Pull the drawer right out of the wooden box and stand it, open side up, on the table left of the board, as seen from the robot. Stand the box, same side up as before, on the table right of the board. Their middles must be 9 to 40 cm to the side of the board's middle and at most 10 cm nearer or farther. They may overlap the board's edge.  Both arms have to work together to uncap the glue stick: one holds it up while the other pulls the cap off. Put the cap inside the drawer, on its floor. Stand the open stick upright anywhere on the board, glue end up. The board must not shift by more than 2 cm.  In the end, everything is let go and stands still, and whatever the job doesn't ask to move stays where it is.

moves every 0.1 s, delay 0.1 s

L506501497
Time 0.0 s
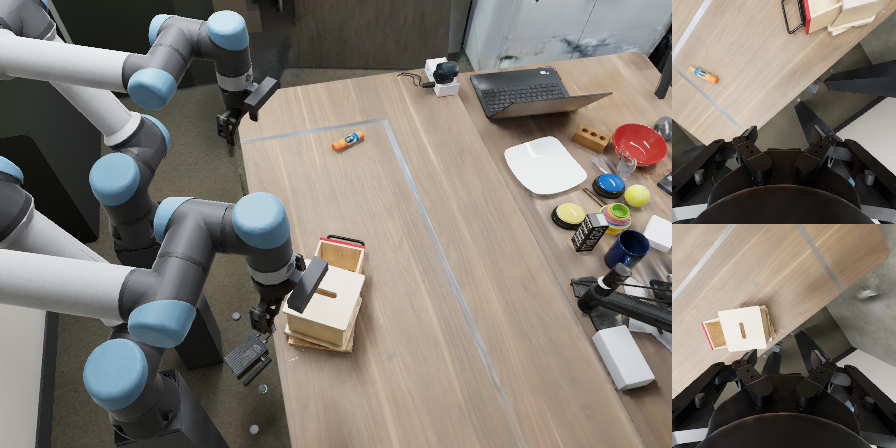C555 R472727362502600501454502411085 L442733482496600503451501413085

L521505488499498500500
L543511475497495500500
L562520461495492500500
L576529450495491500500
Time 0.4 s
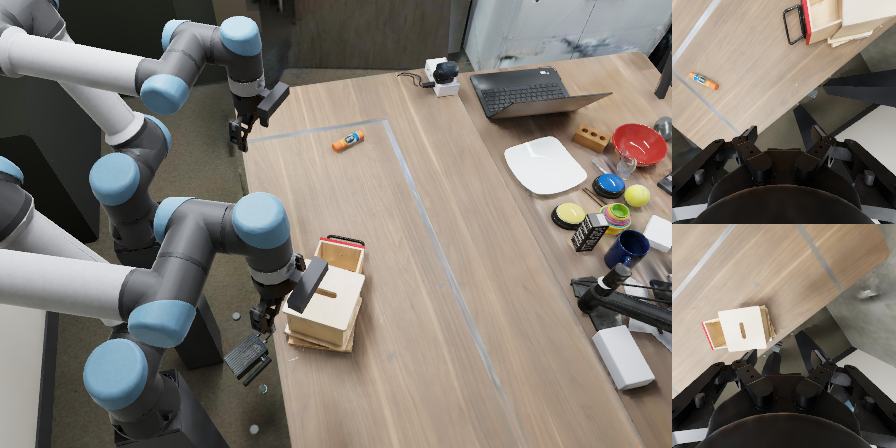C555 R472727362502600501454502411085 L451736476497600501455499411085

L582539440494490500500
L583549434494490501500
L576556432494490501500
L567559434494491502500
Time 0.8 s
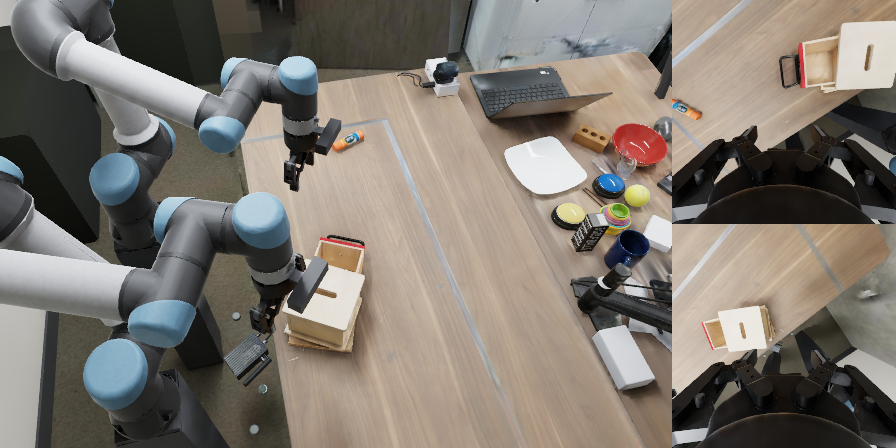C555 R472727362502600501454502411085 L481750455497600493466492406085

L553556441495492502500
L539548453496493502500
L522532470498496502500
L509516486
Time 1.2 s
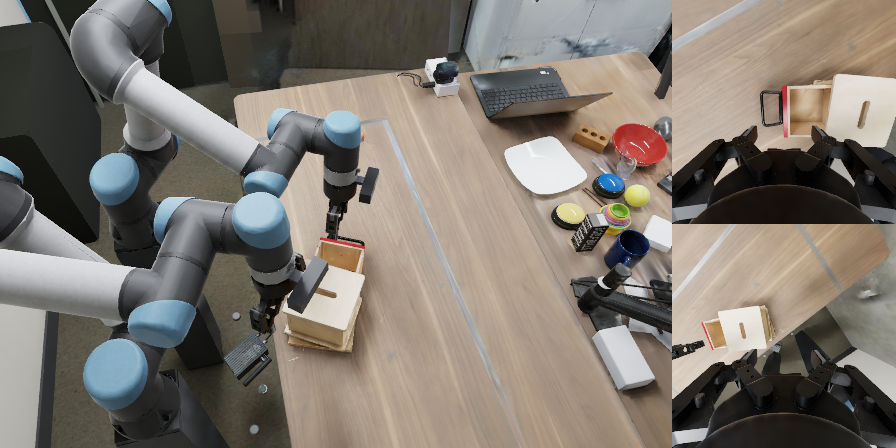C555 R472727362502600501454502411085 L499768435496599486476486404085

L501505496
hold
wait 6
L500514499
L500538497499499500500
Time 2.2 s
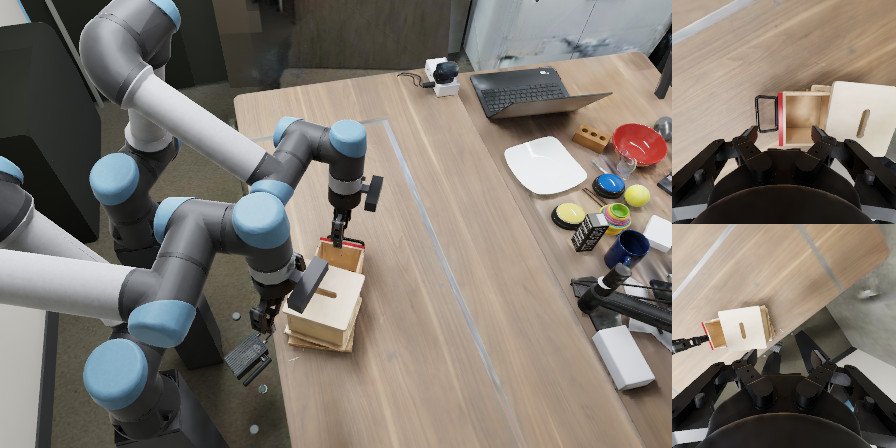C555 R472727362502600501454502411085 L501771433496599486476485404085

L500548497
L499533498
L500511500
hold
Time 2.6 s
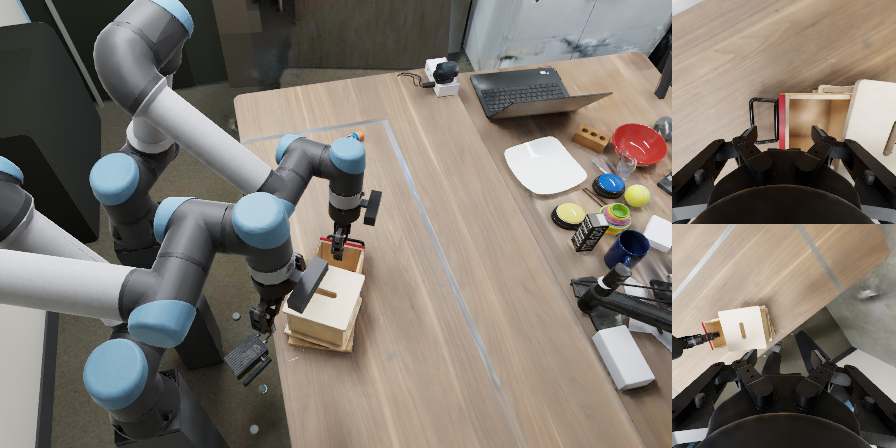C555 R472727362502600501454502411085 L501783432496599485477484404085

hold
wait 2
L500500500500500500460
L500500500500500500460
L500500500500500500460
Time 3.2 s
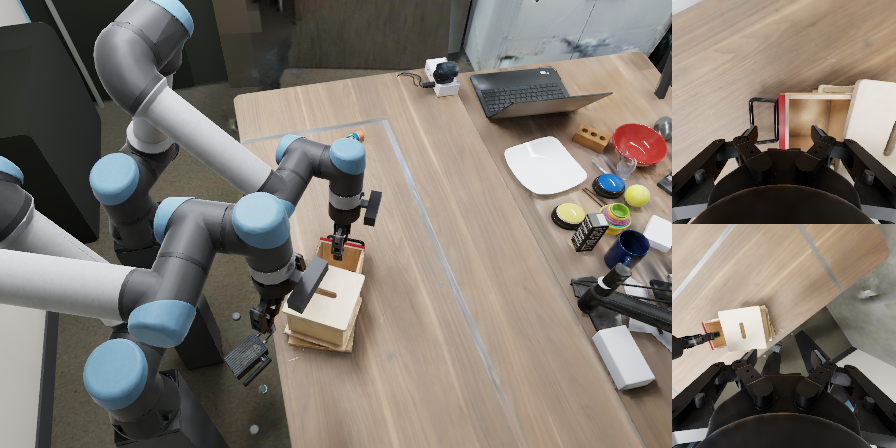C555 R472727362502600501454502411085 L501783432496599485477484404076

L500500500500500500460
L500500500500500500460
L500500500500500500460
L500500500500500500471
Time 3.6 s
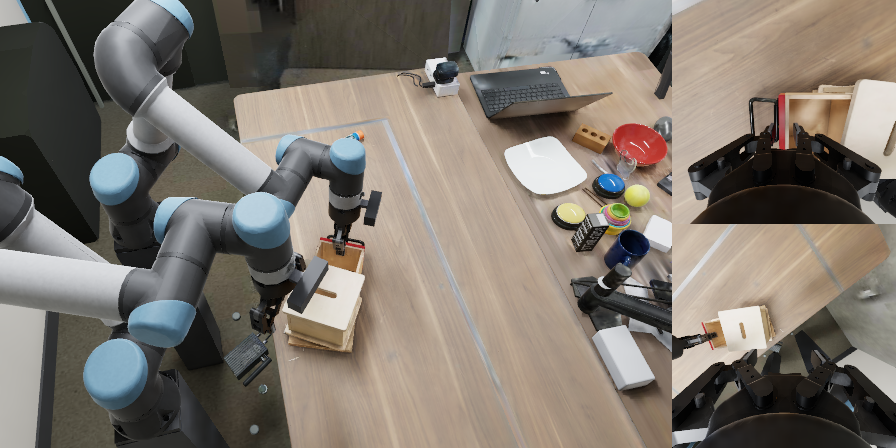C555 R472727362502600501454502411085 L501783432496599485477484404022

L500500500500500500485
L500500500500500500485
L500500500500500500485
L501500505
L503501509
L504501513
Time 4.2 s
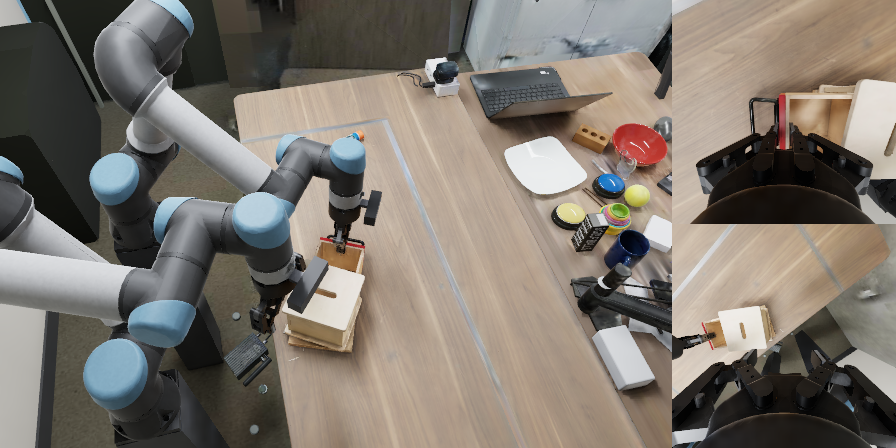C555 R472727362502600501454502411085 L501783433496599485477484404015

L506500514
L506500516
L505499511
L505499510
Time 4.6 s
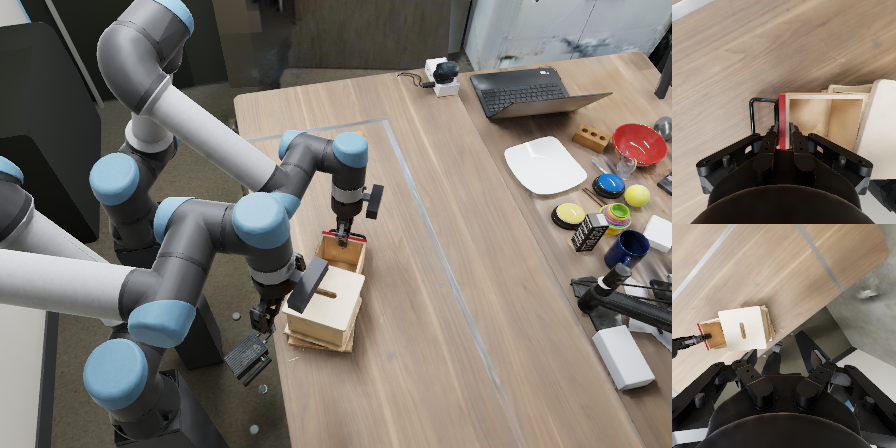C555 R472727362502600501454502411085 L502784438495599485477484404015

L507498511
L508499514
L506498510
L507491513
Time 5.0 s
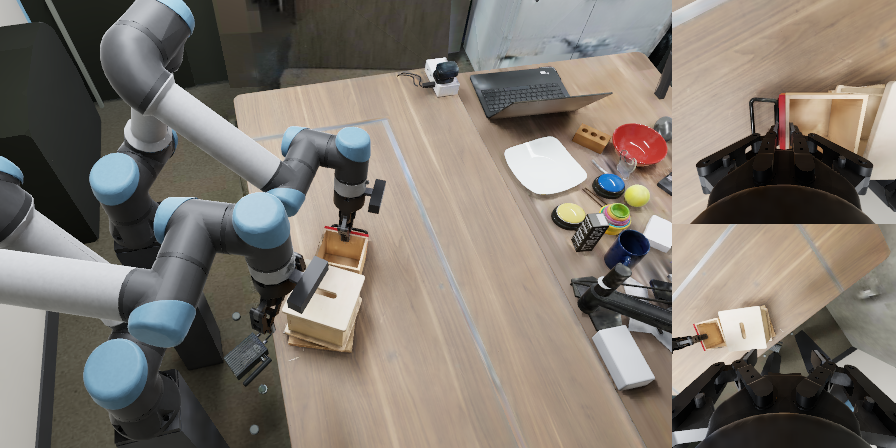C555 R472727362502600501454502411085 L504784442495599485477484404015

L509484518
L501478523507500497490
L491477522515500495490
L490483513514500495490
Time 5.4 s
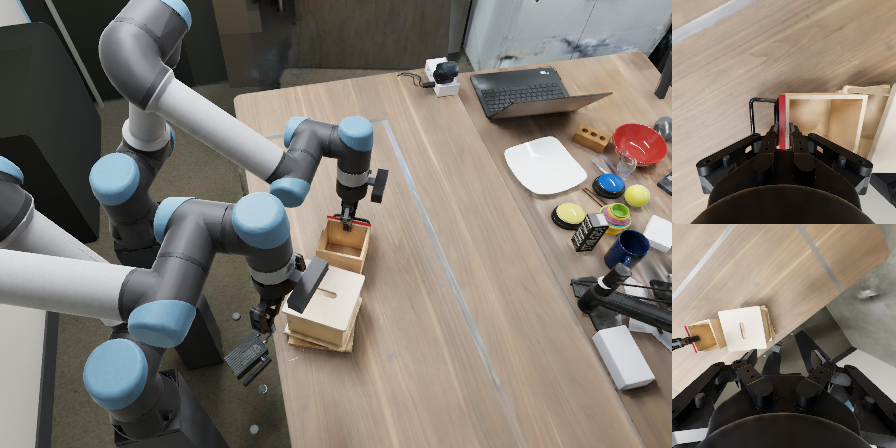C555 R472727362502600501454502411085 L504780449496599490477489403014

L497490506506500497490
L502496500
L501496500
L501496499
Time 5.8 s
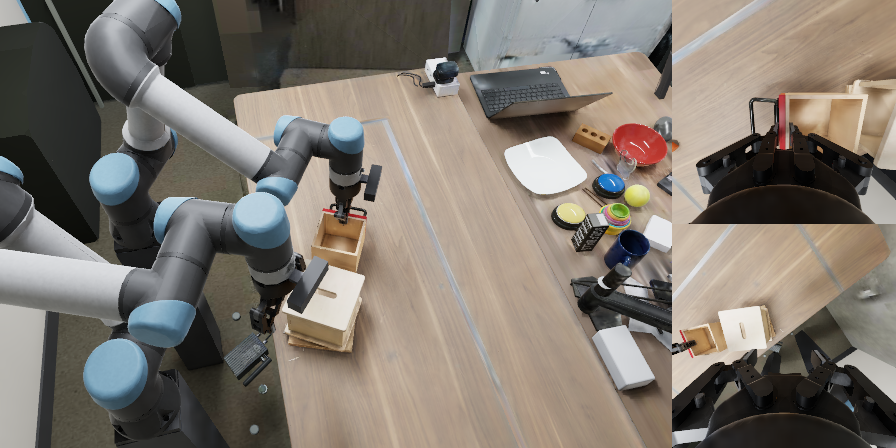C555 R472727362502600501454502411085 L502778451499600498477498403014

L501496499
L501497500
L501498500
hold
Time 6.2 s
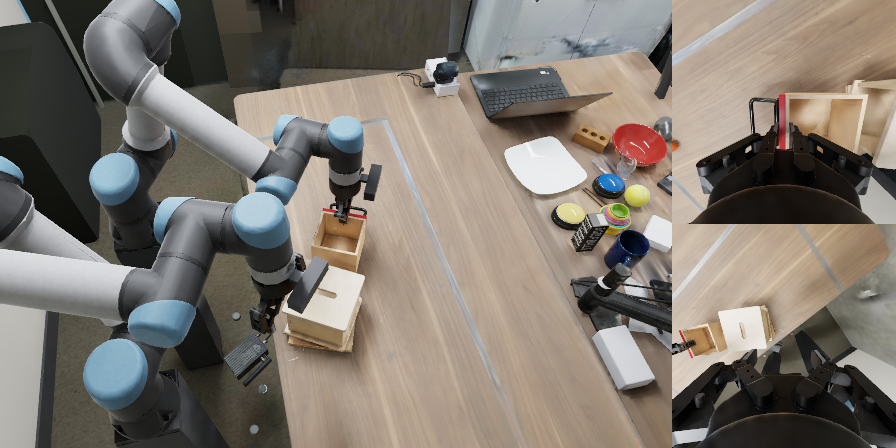C555 R472727362502600501454502411085 L502777451500600498477498403014

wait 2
L490506510
L470520528502500500490
L460526536
L473518525
L491505509
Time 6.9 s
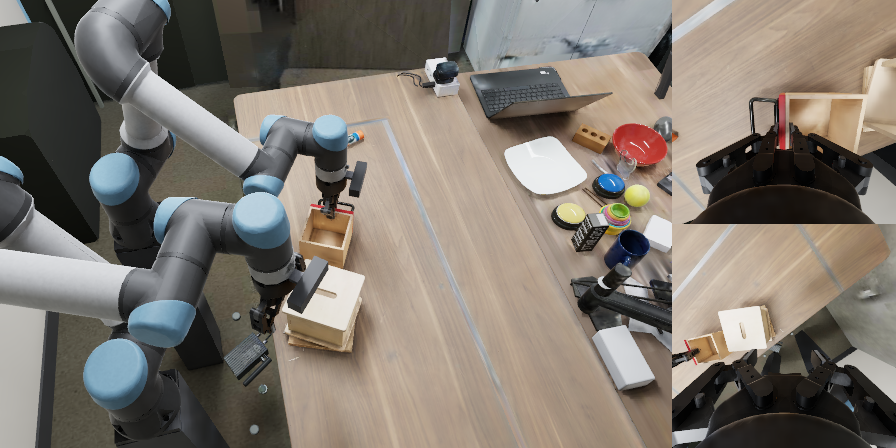C555 R472727362502600501454502411085 L493783460500600500477500403014

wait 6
L499502500
L500503500
L500504500
L500504500
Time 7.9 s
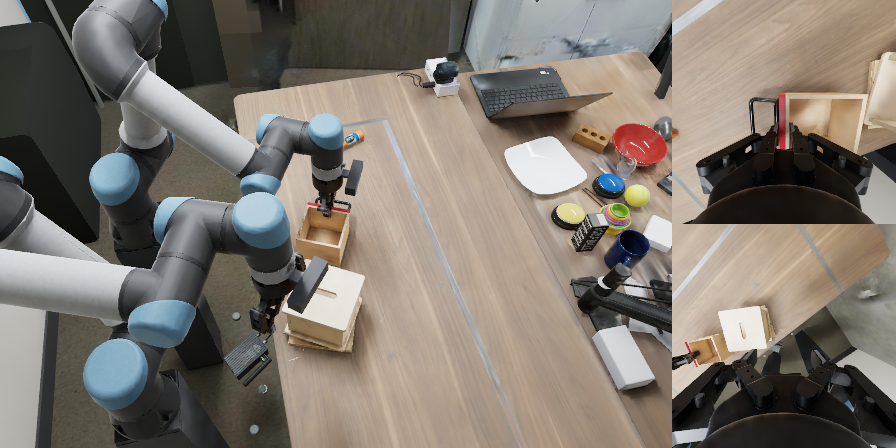C555 R472727362502600501454502411085 L492784461500600500477500403014

L500504500
L500504500
L500505500
L499505500
